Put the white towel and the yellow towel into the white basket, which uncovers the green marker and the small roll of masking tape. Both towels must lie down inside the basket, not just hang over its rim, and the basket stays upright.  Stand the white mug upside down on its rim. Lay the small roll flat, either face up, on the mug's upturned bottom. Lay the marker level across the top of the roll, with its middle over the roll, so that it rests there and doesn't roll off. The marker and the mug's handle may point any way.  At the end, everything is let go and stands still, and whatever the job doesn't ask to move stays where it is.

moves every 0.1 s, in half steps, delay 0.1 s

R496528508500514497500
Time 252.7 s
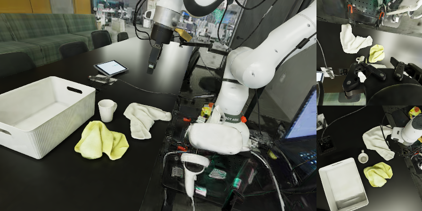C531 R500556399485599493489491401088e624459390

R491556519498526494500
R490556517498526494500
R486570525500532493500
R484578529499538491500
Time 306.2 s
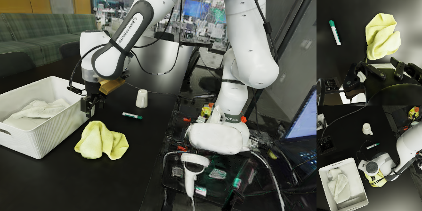C531 R443613396497600498470497405088e535472395

R490522507505500494500
R490520507505500494500
R490520507505500494500
R491518504505500494500
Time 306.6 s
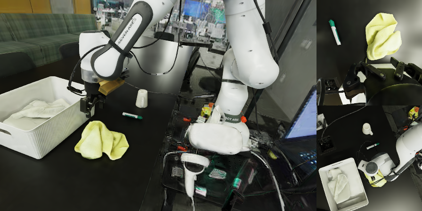C531 R443613397498600498470498405088e534473394

R493516500
R494510499
hold
hold
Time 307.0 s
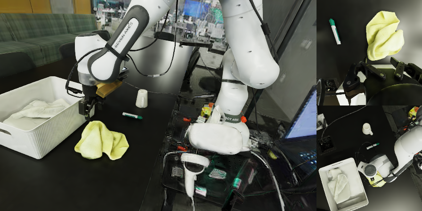C531 R442616397500600500470500405088e531475394

R504494502
R504494502
R504494499
R504494499
R504494499
R504494499
R504494499
R504494499
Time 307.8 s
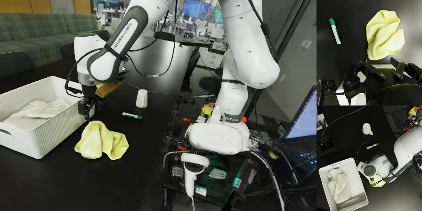C531 R441616397500600500469501405088e531475394

R504496499
R506498498
R506500498
R507502500
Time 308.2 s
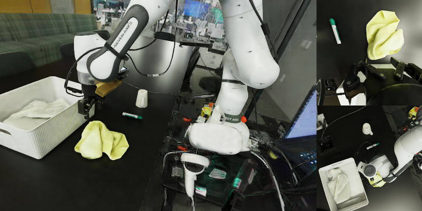C531 R441615397500600500469500405088e532475394

R504502499
hold
hold
hold
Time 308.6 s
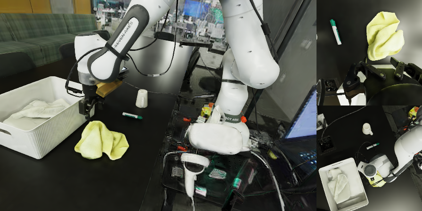C531 R442615397501600500469501405088e531475394

hold
R499528498
R500552500
R499556498
R494566499
R490566500
R487562499
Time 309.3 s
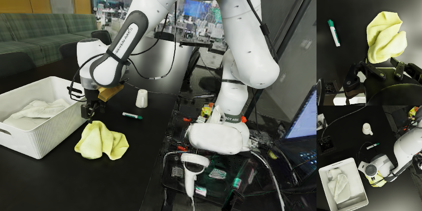C531 R444622397501600501470501405088e529477393

R486554501
R483548500
R480542500
R478538501
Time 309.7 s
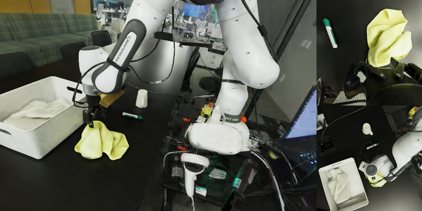C531 R445627397501600501470501405088e527480393

R477536499
R476536500
R476538500
R476532500
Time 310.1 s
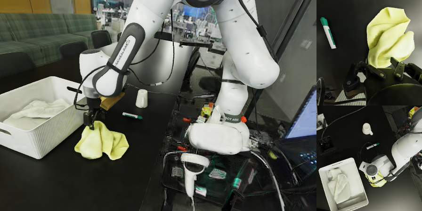C531 R445630397501600501470502405088e526481393

R477528499
R477522499
R477520499
R477518499
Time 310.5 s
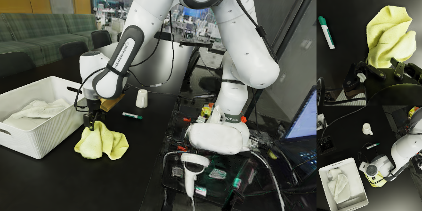C531 R445631397501600501470502405088e525482393

R478518501
R480518500
R486514501
R492510499
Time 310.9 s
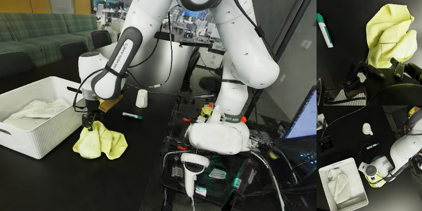C531 R443632397500600501470501405088e524484393

R497506500
R502504499
hold
hold
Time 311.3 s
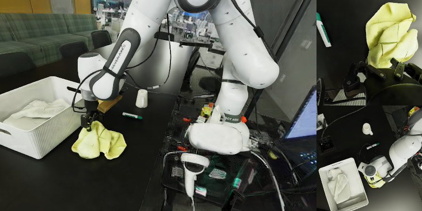C531 R442633397500600500469500405088e523485394

hold
hold
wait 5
R504500499500500500460
R504500499500500500460
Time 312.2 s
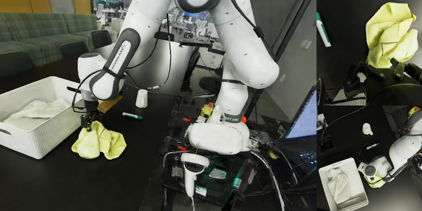C531 R442633397500600500469500405085e523485394

R504500499500500500460
R506502505500500500460
R506500505500500500460
R504500505500500500460
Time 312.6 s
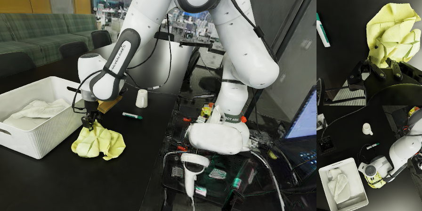C531 R442633397499600500469500405048e523485394

R504498502500500500460
R504498499499500498461
R502498496500500500464
R500498497500500500464
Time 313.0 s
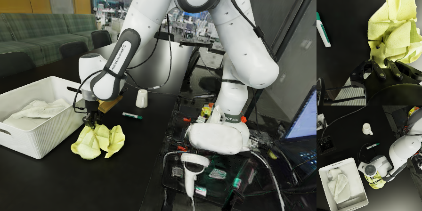C531 R442634397500600500470500405036e523485394

R500496497500500500464
R500496497
R500496497
R500496497
R500496497
R500464497
R500430497
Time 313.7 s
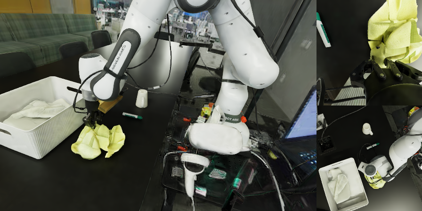C531 R442633397500600500470500405036e524483394

R499384498498504501490
R498346501500508503490
R499320506500512503490
R506358508500512503490
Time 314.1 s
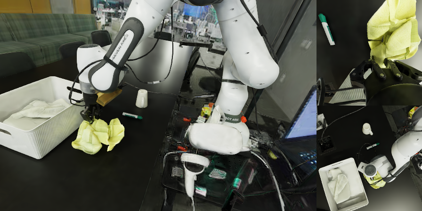C531 R440619396498600499469498405036e530477394

R510358507500514503490
R510358507500516503490
R509344509501518504490
R504326509501518504490
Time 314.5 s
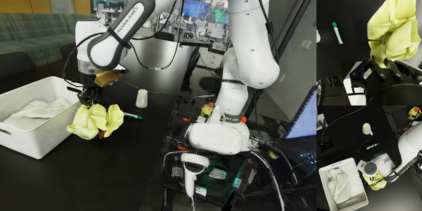C531 R440600396496600497464496407036e541467395

R505316511501518504490
R507314513502518506490
R503316515504518505490
R497320520504520505490
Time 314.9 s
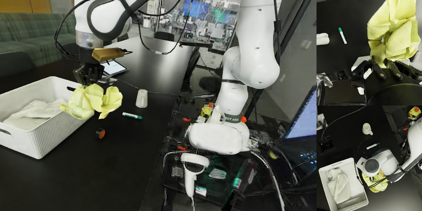C531 R441575395493600495458493410036e553460395

R489320523505520506490
R463332534504528509490
R438342544504534512490
R417382555504540512490
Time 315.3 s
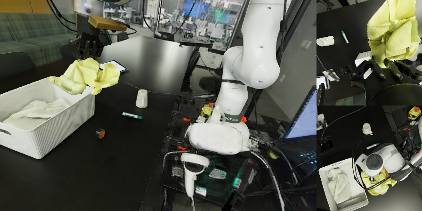C531 R438551395487599494450488414036e561456396

R404420562503540510490
R397450562503540510490
R414474552504532505490
R407486549502532506490
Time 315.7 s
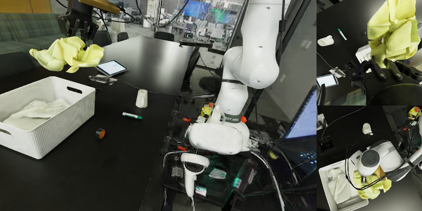C531 R428541400480598495437483424036e559457397

R399490551501534509490
R387488555501536512490
R400488550501530512490
R397488549501532512490
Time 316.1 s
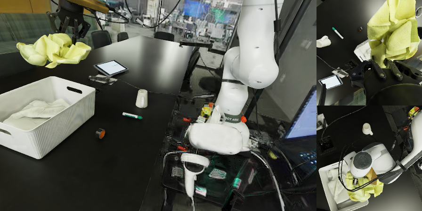C531 R417541405476597497429480433036e551461397

R393486550499534513490
R383484553499538516490
R399486548499532513490e430548496
R399500548499532513490e426554497
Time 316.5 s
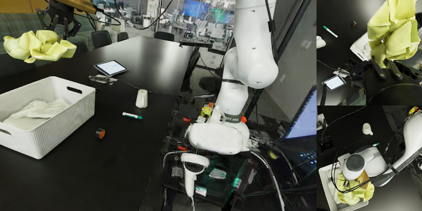C531 R405541409471596499421476443036e543465398

R397510545499532513490
R390518542498534514490
R401540534498528511490
R416560531500524507490
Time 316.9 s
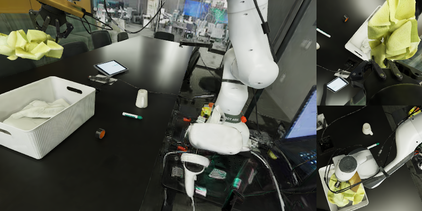C531 R395546414467594501416471455036e535471398

R431566527502520506490
R448572523502514503490
R460574519502510503490
R469566515501508502490
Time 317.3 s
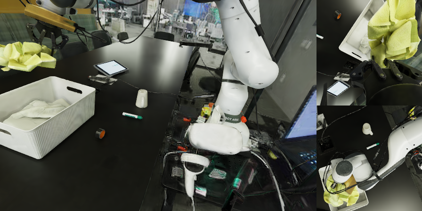C531 R390559415467594502414471459036e528478398

R473568514501508502490
R478572514501508502490
R481568514501506502490
R482574513501506502490
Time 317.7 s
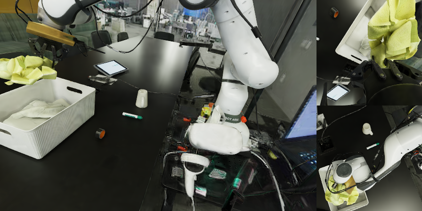C531 R388572415468595503413472460036e524483398

R484578512500506500490
R485572513
R485576511500504500490
R484578512
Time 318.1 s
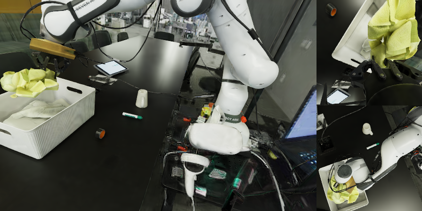C531 R388585416470595503412474460036e521488397

R483572510500504500490
R483576510
R481574511
R478568511498504501490
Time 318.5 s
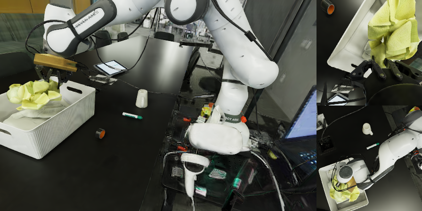C531 R389598416472596503411476461036e517493397

R475548510
R474536512
R471528511
R471524511
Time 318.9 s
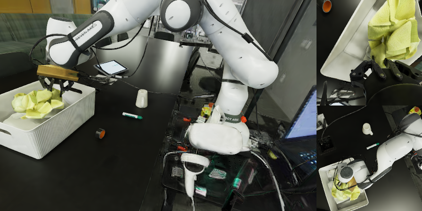C531 R390607416474596503411477461036e515498397

R473522510500502503490
R473518510
R473514510
R473512510
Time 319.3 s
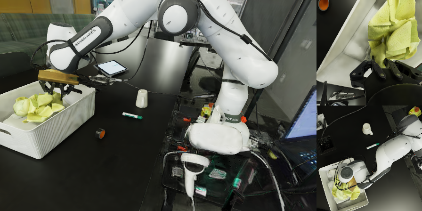C531 R390611416474597503411477461036e514501398

R473512510
R474512512
R474508512
R474502512
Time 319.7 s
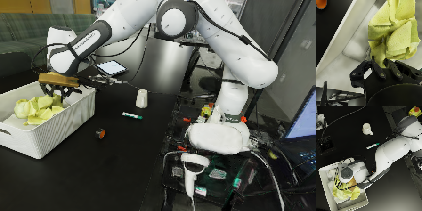C531 R390614416475597503411478461035e513503398

R474496509
R474492509
R474490509
R475490510
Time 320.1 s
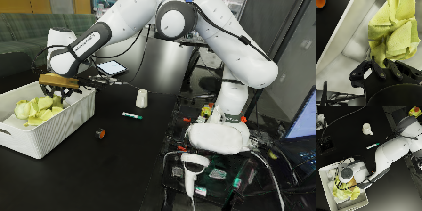C531 R389614416474597503411477461035e513504398

R480492510
R487498507
R494500502
hold
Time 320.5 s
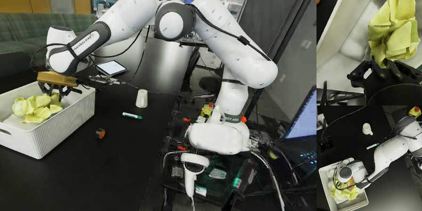C531 R386613417472596503411475462035e512505399

hold
hold
hold
hold
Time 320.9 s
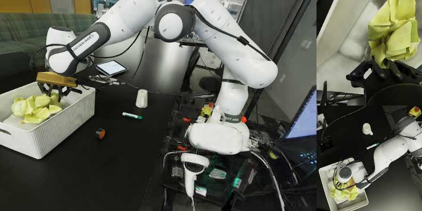C531 R386613417472596503411475462035e512505399

R503500500
R503500500
R503500500
R504500502
R503500500
R503500500502500499540
R503500500502500499540
R503498500502500499540
R503498500502500499540
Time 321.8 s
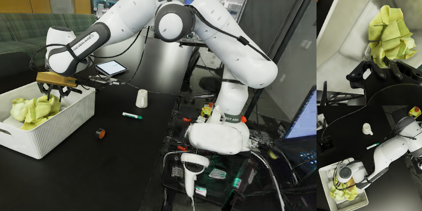C531 R386613417472596503411475462052e512505399

R503498500502500499536
R503498500502500499527
R501498502502500499518
R502498503502500499510
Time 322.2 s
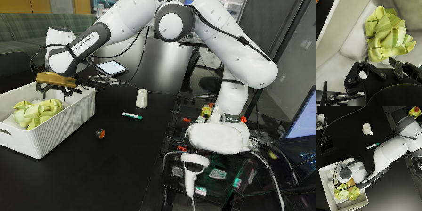C531 R386614417473596503411476462087e512505399

R502498503
hold
hold
hold
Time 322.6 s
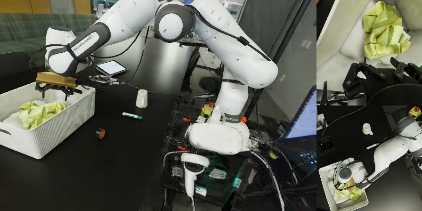C531 R386613417473596504411476462088e512505399

hold
hold
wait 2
R500454500
R502410499
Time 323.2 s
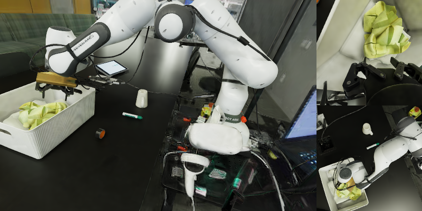C531 R386613417473596504411476462088e513504399

R514370495500496500500
R529346489502490499500
R562382477504482499500
R590426467508474497500
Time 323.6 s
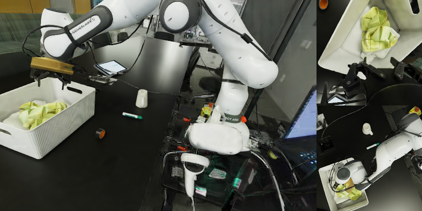C531 R386592417472596504412476460088e517495398

R612468461510466497500
R593494468509472499500
R594508469510470500500
R594514469510468500500
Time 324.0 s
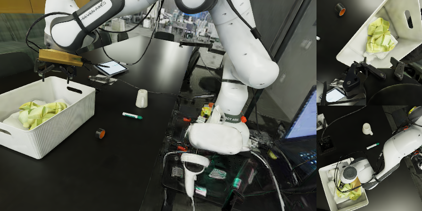C531 R398588412474596505417480448088e525483396

R601518466511464502500
R585512471508470504500
R587514467508470504500
R589518466510468503500
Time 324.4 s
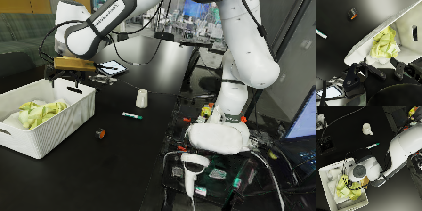C531 R409591408474596507424484437088e530476394

R595524461510464503500
R579520465507470503500
R580524467507470503500
R578526468508468504500
